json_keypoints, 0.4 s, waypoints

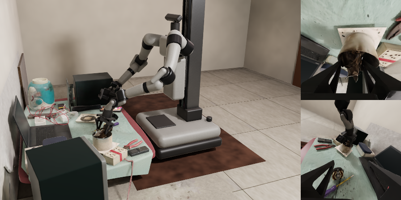R 475 -96 208, 39 90 -16, 85 -29 44, 89. L 576 160 117, 36 9 -93, -62 77 -16, 55. Base. Camera 888 1691 873, -35 -87 -34, -93 38 0
{"right": {"points": [427.5, -204.3, 227.4, 428.5, -79.9, 184.0, 521.1, -111.7, 231.7]}, "left": {"points": [532.3, 148.7, 228.7, 552.7, 189.0, 111.3, 599.3, 131.2, 123.7]}, "base": [0.0, 0.0, 0.000]}

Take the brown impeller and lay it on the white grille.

{"right": {"points": [427.8, -204.2, 227.2, 427.9, -80.0, 183.2, 520.7, -110.8, 231.0]}, "left": {"points": [534.1, 148.8, 229.6, 567.1, 173.9, 115.7, 588.7, 147.4, 121.3]}, "base": [-0.1, 0.0, 0.000]}
